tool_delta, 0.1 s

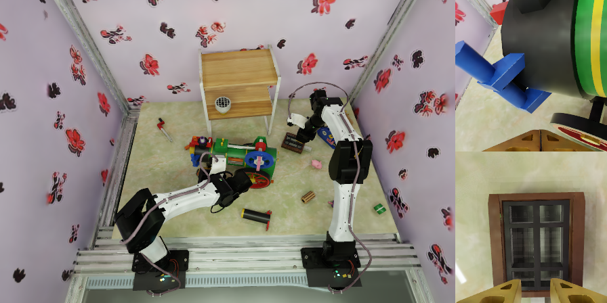R 299 883 615, -24 96 12, 42 0 91, 17. L -107 809 418, -47 42 78, 84 49 24, 0. Camera 961, -2 85 53, 100 2 0

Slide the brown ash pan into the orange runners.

R499498497502500512501 L500500500500500500500
